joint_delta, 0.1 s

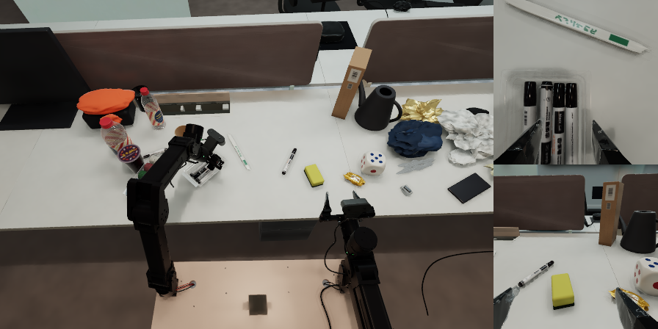R joints 3 0 -1 3 -1 0, 245 -285 161, 100 6 0, 6 -100 0, 88. L joints -12 113 90 -41 14 29, 458 160 79, 36 -34 -87, -69 -72 0, 42. Camera -145 14 969, 54 1 -84, -1 -100 -2

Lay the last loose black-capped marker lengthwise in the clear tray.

L404494503541444370501
